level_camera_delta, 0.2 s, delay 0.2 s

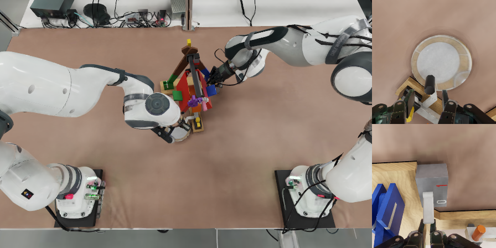R 107 864 555, -63 77 -10, 16 0 -99, 7. L -34 820 313, 17 97 19, -81 2 59, 42. Camera 934, -1 94 35, 100 1 0

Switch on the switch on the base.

R512494501500500500501 L500500500500500500501
